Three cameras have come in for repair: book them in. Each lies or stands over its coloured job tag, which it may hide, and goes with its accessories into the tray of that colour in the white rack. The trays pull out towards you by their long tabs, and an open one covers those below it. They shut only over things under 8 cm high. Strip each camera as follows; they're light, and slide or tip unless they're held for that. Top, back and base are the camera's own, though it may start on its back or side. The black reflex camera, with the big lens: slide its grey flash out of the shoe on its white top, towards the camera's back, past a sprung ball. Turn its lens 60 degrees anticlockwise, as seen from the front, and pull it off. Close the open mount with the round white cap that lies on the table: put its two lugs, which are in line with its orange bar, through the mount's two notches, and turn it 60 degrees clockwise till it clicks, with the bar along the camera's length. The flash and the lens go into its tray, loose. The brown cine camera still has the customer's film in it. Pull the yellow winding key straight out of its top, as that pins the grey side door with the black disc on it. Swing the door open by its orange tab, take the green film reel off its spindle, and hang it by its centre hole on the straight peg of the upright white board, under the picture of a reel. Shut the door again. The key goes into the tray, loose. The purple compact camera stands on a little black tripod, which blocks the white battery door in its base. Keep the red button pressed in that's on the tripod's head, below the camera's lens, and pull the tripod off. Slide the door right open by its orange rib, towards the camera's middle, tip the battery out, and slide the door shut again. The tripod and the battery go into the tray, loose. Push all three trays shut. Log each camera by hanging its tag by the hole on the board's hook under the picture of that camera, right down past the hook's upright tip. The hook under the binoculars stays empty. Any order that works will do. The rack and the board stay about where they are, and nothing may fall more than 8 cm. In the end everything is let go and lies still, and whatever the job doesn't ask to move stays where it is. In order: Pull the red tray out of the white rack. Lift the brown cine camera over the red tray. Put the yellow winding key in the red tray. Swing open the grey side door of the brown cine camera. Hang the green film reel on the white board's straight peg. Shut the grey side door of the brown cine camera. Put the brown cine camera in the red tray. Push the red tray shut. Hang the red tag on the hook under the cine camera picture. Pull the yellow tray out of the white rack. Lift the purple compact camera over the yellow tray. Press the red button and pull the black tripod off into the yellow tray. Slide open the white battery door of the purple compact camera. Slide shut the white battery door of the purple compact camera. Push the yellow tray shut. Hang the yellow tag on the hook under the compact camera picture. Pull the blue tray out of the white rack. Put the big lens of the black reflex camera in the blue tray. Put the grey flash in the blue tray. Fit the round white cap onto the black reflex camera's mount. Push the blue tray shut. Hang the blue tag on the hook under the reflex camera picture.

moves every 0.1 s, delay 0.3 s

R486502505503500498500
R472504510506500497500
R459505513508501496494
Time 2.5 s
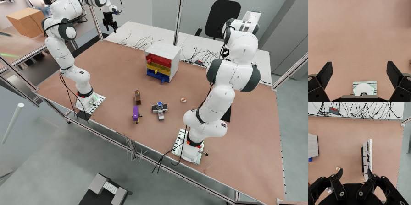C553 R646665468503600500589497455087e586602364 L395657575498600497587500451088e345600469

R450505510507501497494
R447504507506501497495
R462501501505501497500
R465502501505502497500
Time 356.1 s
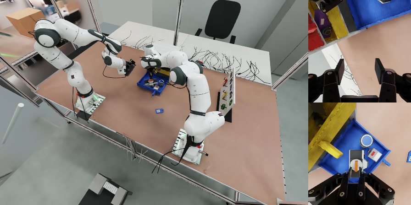C553 R488738506501600501517500401030e548636406 L447713514540567563438570465050e334599453

R493488484 L512523478509513512492
R488502471498499503500 L514523477509514512492
R488508468498500503500 L515519480508512510492
R489511460498500503508 L518520479508512510491
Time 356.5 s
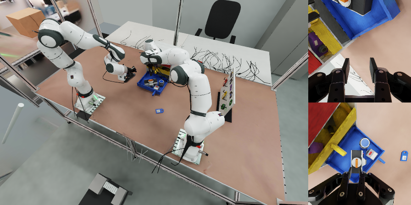C553 R489727506502600501517501401030e549632404 L449722504538567564422560483037e342599453

R491511454499500504508 L519521479508512510491
R492511448499500504508 L520523478508513511491
R495506457499501504500 L518518484506510508500
R498506454499501504505 L518519484506510508491
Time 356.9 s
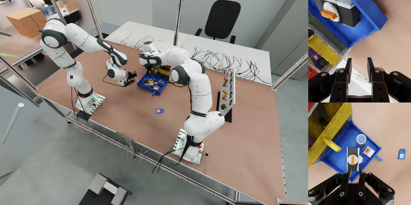C553 R485730499501600500518499402034e549630402 L450728498537566565416553494025e347599454

R500506453499502504505 L518520484507511509491
R500509448499502504505 L519522481508512510492
R501506457499502503500 L517517484506510507500
R503506455499502503505 L518518484506510508492
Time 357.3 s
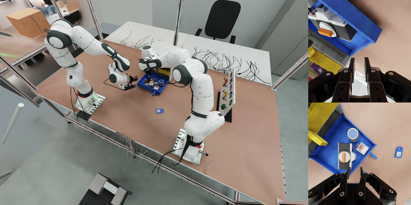C553 R483734487500600499519499402042e550624396 L453735492537566566410544506011e356601455

R505507454499502504505 L519519486506511509492
R506509449499502504500 L520521485507512510492
R506506459500502503500 L517517488506509507500
R509505458500503503504 L517518489506510508500
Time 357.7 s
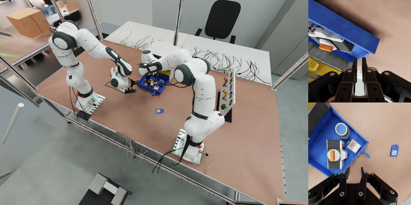C553 R483738476499600498519498402048e551619391 L455741487536566566408535516003e364603455

R510505456500503503500 L518518490507511509500
R512507451500503503500 L519519491507512510490
R510504460500503503500 L517514493506509507498
R513505459500503503505 L518514495506510507498
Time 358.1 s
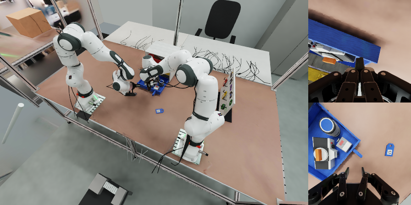C553 R484741465499600498519498402052e552615386 L458747483536566567407525525003e371606455

R515505458500503503505 L518514498506511508500
R518507454501504502505 L519514499507513510500
R515504463501504502500 L517510500506510507500
R517503461501504502500 L517508502506510506500
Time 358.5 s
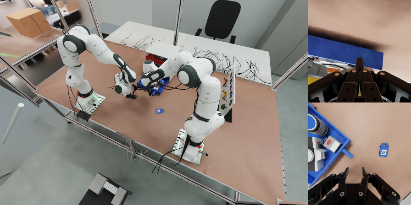C553 R486744455499600498519498402054e554612382 L459751482535565567407516532000e376608455

R519503460501504502500 L517507503506510506500
R522505456501504502500 L517506505506511507500
R518502465501504502500 L516504504505509505500
R520502464501504502500 L516504508503507502500
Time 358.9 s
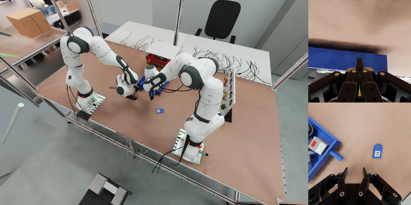C553 R491748443500600498518498402057e555609377 L461755482533566568408505540000e380611456

R522503463502504502500 L516504511502506500500
R525505459502504502500 L517505514502505500500
R520502467502504502500 L515504512501505499500
R523501466502504502500 L516505513501504499500
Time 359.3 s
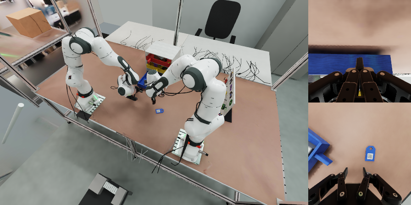C553 R496751435501600498518498402057e556606372 L463756482533565568410500544000e382612457

R525501466502504502500 L517507515501504499500
R521499472502504502500 L516506514500504499500
R515497480502504502500 L519505520500504499500
R508493489502504502500 L522504525500504499500
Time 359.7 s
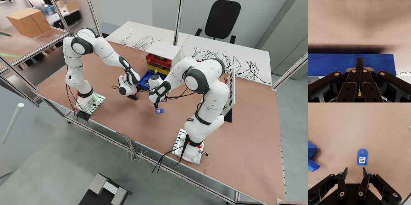C553 R501755425502600498517498401057e558604368 L464757485533564569410499544000e384613457

R503492495502504503500 L527503533499504499500
R502492497502504503500 L531503540499504500500
R501493497501503503500 L530503539499505500500
R502494497501503503500 L532502544500505500500
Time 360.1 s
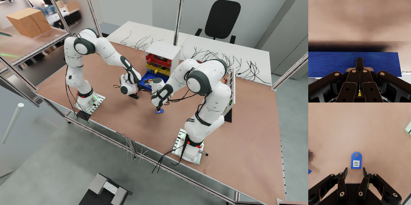C553 R506756420503600499516498401057e559603364 L467758490533564570410499544000e386615459

R502494497501502502500 L533502546500505500500
R503495498 L531502542500505500500
R502497499 L532502544500505500500
R502499501 L533502546500505500500
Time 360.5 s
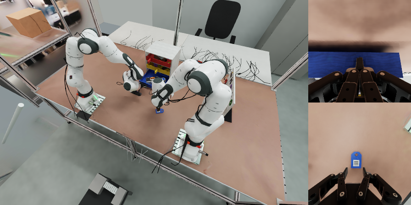C553 R505755420501600499513499401057e560603363 L473758500533564569410500544000e388617463

L531503541501505500500
R500502502 L532503544501505499500
R500502502 L533503546501505499500
R499502501 L531503542500505500500
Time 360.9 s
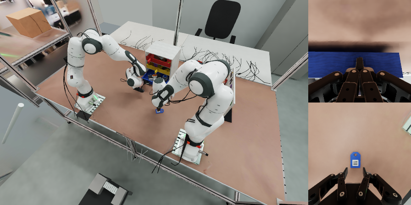C553 R506754419500600500513500401057e560602361 L479758511533565569410500544000e390620468

R498502500 L530502541500505500500
R498502500 L528502538501505500500
R498502500 L524502531501505500500
R498502501 L522502527501505500500
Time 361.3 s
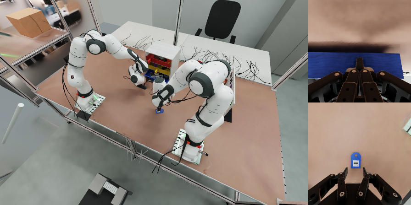C553 R506754419500600500513500401057e561602361 L485758522533565569410500544000e393623473

R499502501 L520501524501505500500
R499502501 L518501523501505500500
R499502501 L516500520501505500500
R498502501 L514500518501504500500
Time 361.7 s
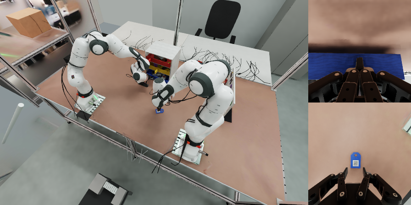C553 R506754419500600500514500401057e561602361 L489759529533565568410500544000e394626476

R498502501 L513500516501504500500
R498501501 L513500516501504500500
R498500502 L513500517501504500500
R498500502 L514500517500505500500
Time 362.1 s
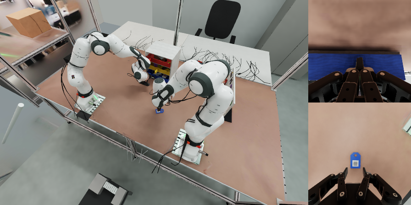C553 R506754419500600500514500401057e560602361 L491759533533565569410500544000e395628477

L514500518500505500500
L512499516500504500500
L511499513501504500500
L509499511501504500500
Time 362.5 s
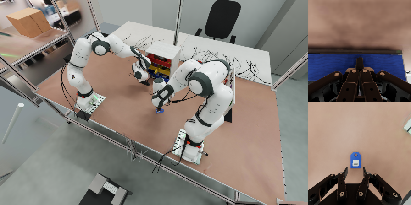C553 R506754419500600500514500401057e560602361 L492759534534565568410500544000e396629478

L508499510501504500500
L508499509501504500500
L508499509501504500500
L508499509501504500500
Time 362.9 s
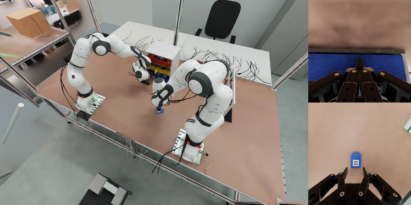C553 R506754419500600500514500401057e560602362 L493759536534565568410500544000e396630479

L507498509502503500500
L507498509502502500500
L507498509
L507498509
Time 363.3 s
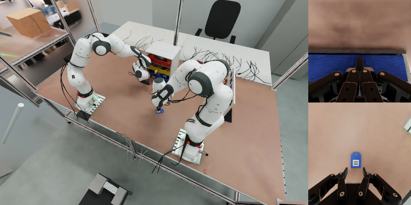C553 R506754419500600500514500401057e560602362 L493759536535565567411500546000e396630479

L507498509
L507498509
L507498509
L500494497
L493491484
L486487472
L479483460
L474477456502501499526
L470471457502500498526
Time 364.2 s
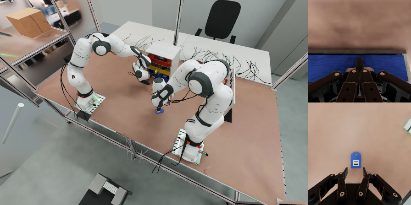C553 R506754419500600500514500401057e560602362 L494759535535566567411500546000e396629479

L473474470502499498524
L473474475502498498537
L474477478502498498526
L475480478501497499525
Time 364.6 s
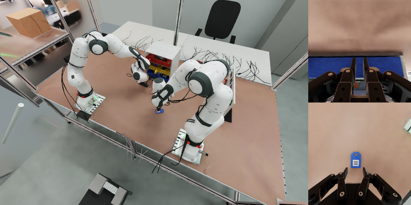C553 R506754419500600500514500401057e560602362 L491757524536566566413499549021e394625475

L478484482501497499511
L479485483501497499508
L480486484501496499508
L480487485501496499508
